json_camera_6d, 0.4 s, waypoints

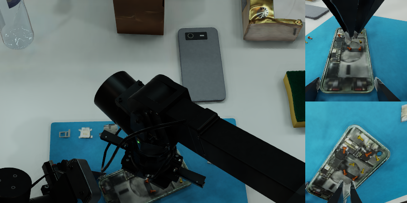R -4 120 860, -2 47 88, 89 42 -20, 9. L -73 156 875, 82 -14 56, 42 81 -42, 73. Camera 860, 2 -47 -88
{"right": {"position": [-0.004, 0.120, 0.860], "rotation": [0.462, -0.778, 0.427, 0.887, 0.417, -0.199], "gripper": 0.009}, "left": {"position": [-0.073, 0.156, 0.875], "rotation": [0.392, -0.575, -0.718, 0.421, 0.806, -0.415], "gripper": 0.073}}

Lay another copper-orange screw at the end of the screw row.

{"right": {"position": [-0.002, 0.132, 0.854], "rotation": [0.560, -0.725, 0.402, 0.829, 0.502, -0.248], "gripper": 0.009}, "left": {"position": [-0.073, 0.156, 0.875], "rotation": [0.392, -0.575, -0.718, 0.422, 0.806, -0.416], "gripper": 0.061}}
